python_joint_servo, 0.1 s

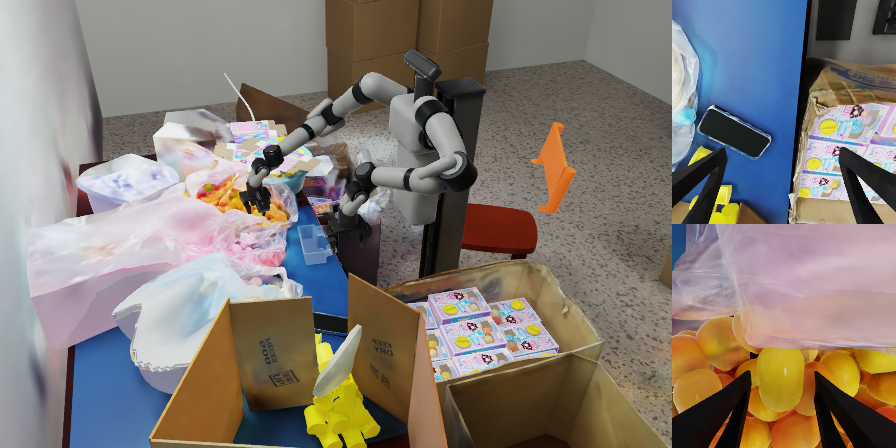R joints -27 47 -36 -95 -35 21 -77, 480 -268 81, 0 0 -100, 100 6 0, 47. L joints -53 73 -74 -141 -6 58 -57, 303 177 198, 0 -1 -100, -100 1 0, 89. Camera 856 1552 1296, -29 -77 -56, -94 35 0
right.servo_j([-0.465, 0.816, -0.636, -1.656, -0.611, 0.363, -1.339])
right.gripper.move(0.047)
left.servo_j([-0.927, 1.274, -1.300, -2.468, -0.110, 1.009, -0.991])
left.gripper.move(0.089)

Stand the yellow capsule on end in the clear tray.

right.servo_j([-0.465, 0.815, -0.635, -1.655, -0.613, 0.361, -1.338])
right.gripper.move(0.043)
left.gripper.move(0.084)
